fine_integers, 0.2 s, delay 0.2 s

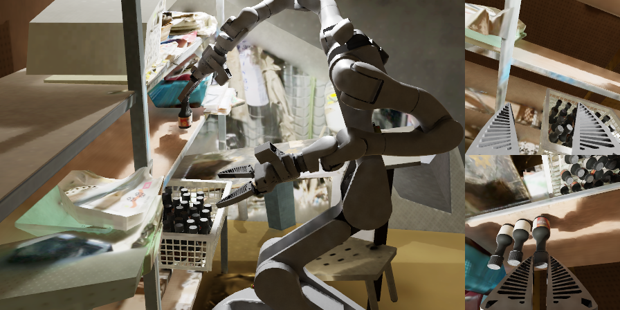R 579 -298 139, 62 -14 -77, 22 98 0, 26. L 349 252 2, 92 -2 -39, 11 -94 31, 119. Camera 113 1715 652, 13 -93 -34, -99 -14 0
57942,-29805,13934,2689,24391,-951,2573,34887,25162,212,24369,3943,15994,11922

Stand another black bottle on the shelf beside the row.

58950,-30263,13205,2598,24347,-965,1425,34887,25162,212,24369,3943,15994,11907
